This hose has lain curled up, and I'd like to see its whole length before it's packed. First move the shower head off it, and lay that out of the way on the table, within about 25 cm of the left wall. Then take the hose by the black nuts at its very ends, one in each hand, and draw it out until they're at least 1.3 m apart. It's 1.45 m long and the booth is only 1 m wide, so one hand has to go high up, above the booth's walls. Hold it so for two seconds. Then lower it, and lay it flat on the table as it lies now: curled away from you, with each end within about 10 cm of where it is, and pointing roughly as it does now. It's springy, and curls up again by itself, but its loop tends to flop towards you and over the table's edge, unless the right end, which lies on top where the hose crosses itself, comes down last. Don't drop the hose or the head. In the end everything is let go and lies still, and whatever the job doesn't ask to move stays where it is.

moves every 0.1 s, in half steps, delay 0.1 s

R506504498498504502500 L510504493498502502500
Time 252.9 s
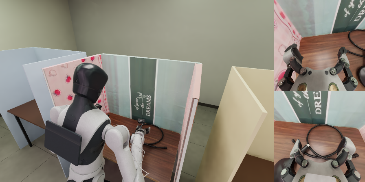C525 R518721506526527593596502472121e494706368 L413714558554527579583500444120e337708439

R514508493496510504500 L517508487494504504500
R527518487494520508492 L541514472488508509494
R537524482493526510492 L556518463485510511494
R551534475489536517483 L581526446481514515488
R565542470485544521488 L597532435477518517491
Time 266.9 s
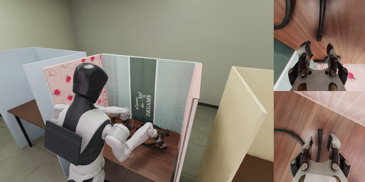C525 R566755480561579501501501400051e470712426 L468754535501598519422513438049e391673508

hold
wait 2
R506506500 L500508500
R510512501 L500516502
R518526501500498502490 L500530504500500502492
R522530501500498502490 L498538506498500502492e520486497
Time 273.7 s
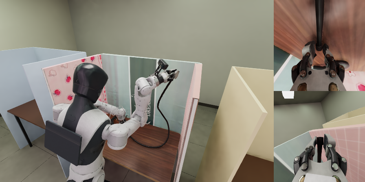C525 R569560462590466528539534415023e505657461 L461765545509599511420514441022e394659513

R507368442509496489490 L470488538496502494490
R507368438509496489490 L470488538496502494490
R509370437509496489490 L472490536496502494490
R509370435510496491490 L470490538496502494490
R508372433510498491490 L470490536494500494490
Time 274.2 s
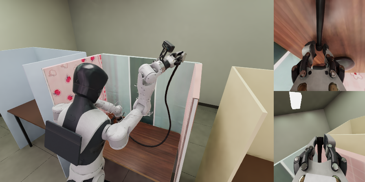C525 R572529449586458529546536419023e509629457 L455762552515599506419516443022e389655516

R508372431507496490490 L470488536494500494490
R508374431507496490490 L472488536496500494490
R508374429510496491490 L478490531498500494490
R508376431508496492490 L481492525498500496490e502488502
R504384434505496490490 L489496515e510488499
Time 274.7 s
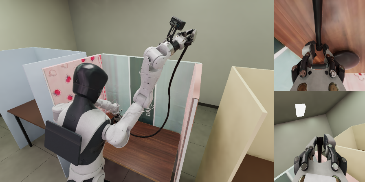C525 R576499435582451530551538423023e510604442 L449760559520598501419517443022e385654518

R505394436508496492490 L493496512
R501420452506498494490 L498496506
R498442464504498494490 L500496506
R497470480 L500496504
R495486486
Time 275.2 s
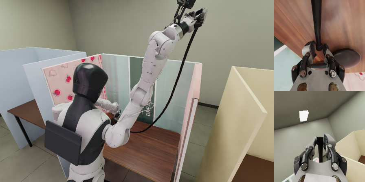C525 R578480425578445530555538425023e506588424 L448760560520598500419517443022e386653518

R494494494
R494494494
R494494492
R494494492
R496494494
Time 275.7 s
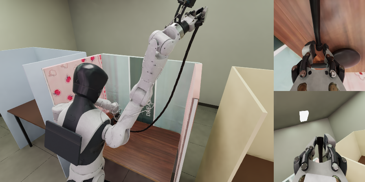C525 R578480425578445530555538425023e506588423 L448760561520598501419517443022e386652518

R496496496
hold
hold
hold
hold
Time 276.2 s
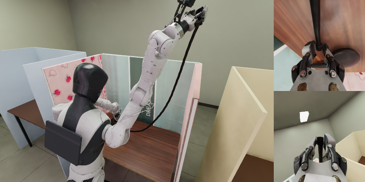C525 R577479424578445529555538426023e506587423 L448760561520598501419517443022e386652518

hold
hold
hold
hold
hold
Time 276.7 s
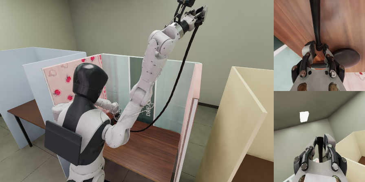C525 R577479424578445530555538426023e505587423 L448760561520598501419517443022e386652518

hold
hold
hold
hold
hold
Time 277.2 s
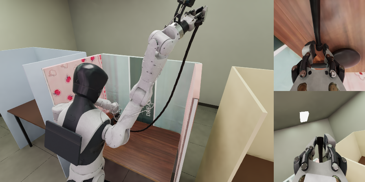C525 R577479424578445530555538426023e505587423 L448760561520598501419517443022e386652518

hold
hold
hold
hold
hold
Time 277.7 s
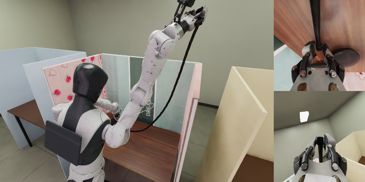C525 R577479424578445530555538426023e505587423 L448760561520598501419517443022e386652518

hold
hold
hold
hold
R495508514
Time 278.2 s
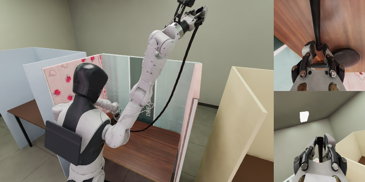C525 R577479424578445530555538426023e505588424 L448760561520598501419517443022e386652518

R487514527498498502490
R475530563
R463542586498496500490 L500502498
R454558619494492500490 L508502492502500502490
R449568629494492500490 L513504485
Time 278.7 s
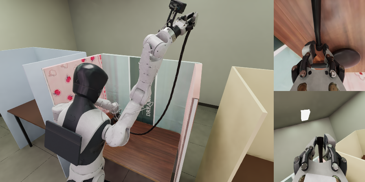C525 R571485437577445532557537426023e505595435 L448760561520598501419517443022e386652518

R445572633496492500490 L525504473504502504490
R447576637494492500490 L528506468506500506490e528490491
R447580633494492500490 L534506462506500506490e533490488
R447582631494492502490 L530506466506502508490
R449586627494494502490e481588551 L530506464506502508490
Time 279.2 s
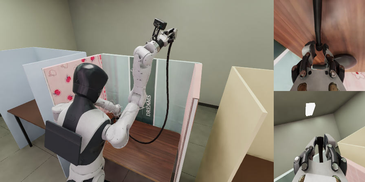C525 R557503469575447540562534429023e500614456 L454762554515599506419516444022e391651516

R449590627492494500490e482590543 L532508460506500508490
R453598623492494502490 L534510458506500506490
R452600619492494502490 L534510458504500506490
R456606613492496504490 L534510458504500506490
R458612610492498504490 L534510460506500506490
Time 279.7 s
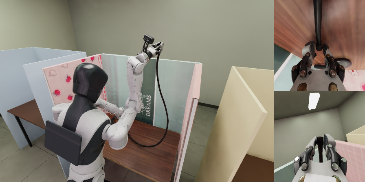C525 R544526498574450546565532431023e493635466 L460764546508599513418514444022e398652512

R460618604492498506490e486590509 L532508462506500506490
R463624598490498507490e494588500 L532508462506500506490
R469630590488502507490 L526508471504500506490
R472634584490504509490 L521508475
R474640578489504511490 L511504485502500502490
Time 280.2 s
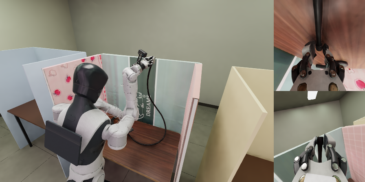C525 R535556522576458549563532429023e488657468 L467765539503598519417513445022e405655507

R478644569489504513490e489574483 L505502490
R483648559489506515490e493572478 L504502494
R489652551487506513490 L504502494
R496658538487506515490 L502502496
R502660528487508517490 L502502496
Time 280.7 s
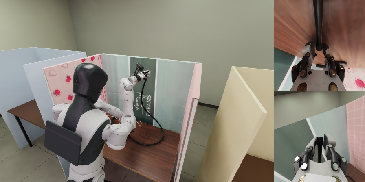C525 R531592537583473549556533424022e482675464 L468766538502598520417513445022e406656506

R509658512487508517490
R514658503487508517490
R523656485487508519490e461570452
R529656474487508519490e457566448
R538656460487510521490
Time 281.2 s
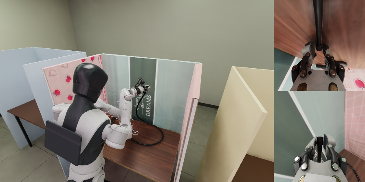C525 R533630538588491546546533418022e475692454 L468766537502598519417513445022e406656506

R541656452485510523490
R545650443485510523490
R549648437485508523490e469546440
R552646431485510523490e465540440
R552646427485512525490
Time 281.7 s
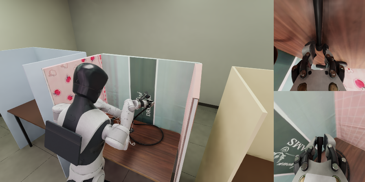C525 R543667526591513540534531411022e469705440 L468766537502598519417513445022e406656506

R552642425483510525490
R554638423481510525490
R554636421479512525490e484516463
R554636421479512527490e485512473
R552640421480512531490
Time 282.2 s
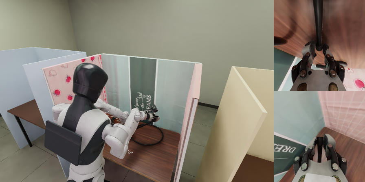C525 R555700508588538529521524405022e466711429 L468766537502598519417513445022e406656506

R554640421478512531490
R556636421478512529490
R556636419478512529490
R550626423477512527490e524500503
R546614429479512527490e525496511
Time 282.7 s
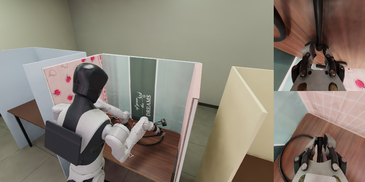C525 R568734489577563512508510401022e469713425 L468766537502598519417513445022e406656506

R533582450485508521490
R528558462489506513490
R515528479494504506490
R507512490
R504502496
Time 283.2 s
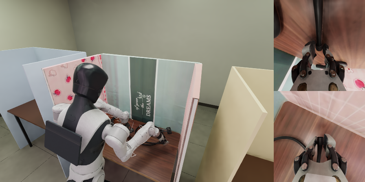C525 R573750480568573502502501400022e474712426 L468766537502598519417513445022e406656506

R502502496
R502504494
R502504494
R502502496
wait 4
R500510498
R500520500500500504490
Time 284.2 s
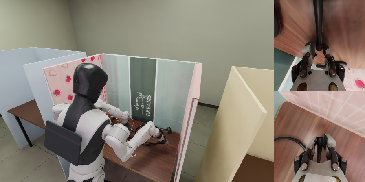C525 R574750480568573501501500400022e474712426 L468766537502598519417513445022e406656506

R498536500500500508490
R500538502500500508490
R500536502500500508490e497494514
R500530502500498506490e493494516
R498524502
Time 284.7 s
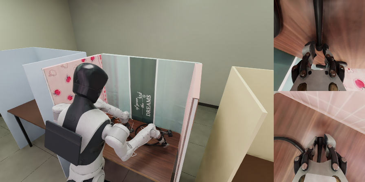C525 R574758480564577501501500400022e475712427 L468766537502598519417513445022e406656506

R496520502500500504490
R496516504
R498516504
R498514502500500502490
R498512502
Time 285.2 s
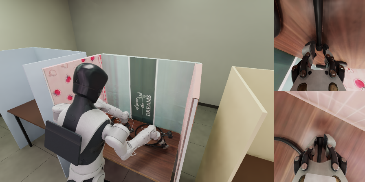C525 R574762480562578501501500400022e475711429 L468766537502598519417513445022e406656506

R498512502
R498508502502500502519 L500500500500500500519
R498504502502500502519 L500500500500500500519
R498502502500500502516 L500500500500500500516
hold
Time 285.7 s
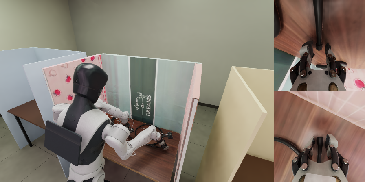C525 R574764480561579501501501400038e475711429 L468766537502598519417513445038e406656506

hold
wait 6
R494494500 L500490498
R488488501 L500482496
R474466501500500498508 L500456494500500500510
R460450500500500498508 L498436492500500500510
